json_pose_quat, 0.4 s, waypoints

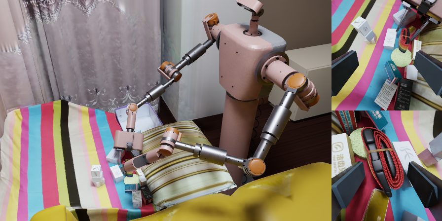R 681 80 47, 34 69 -64, 94 -20 28, 57. L 685 224 166, 35 -60 -72, -92 -34 -16, 77. Camera 863 1184 1122, -28 -78 -56, -94 33 0
{"right": {"position": [0.681, 0.080, 0.047], "rotation": [0.152, -0.666, -0.614, -0.394], "gripper": 0.057}, "left": {"position": [0.685, 0.224, 0.166], "rotation": [0.147, 0.743, -0.553, 0.346], "gripper": 0.077}}

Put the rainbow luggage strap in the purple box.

{"right": {"position": [0.681, 0.080, 0.049], "rotation": [0.152, -0.667, -0.611, -0.398]}, "left": {"rotation": [0.147, 0.743, -0.554, 0.346], "gripper": 0.078}}
